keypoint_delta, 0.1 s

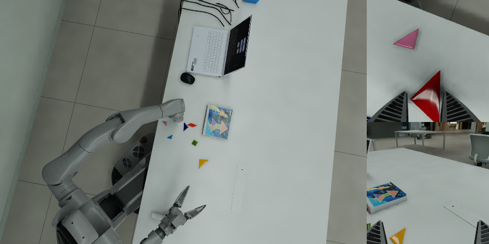R 67 1287 -225, 70 35 62, 66 1 -75, 119. L -40 1462 228, 0 100 0, -16 0 99, 47. Camera 1477, 0 99 13, 100 0 0

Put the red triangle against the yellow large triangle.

R500500500503500497497500503 L501500500502499494500499504
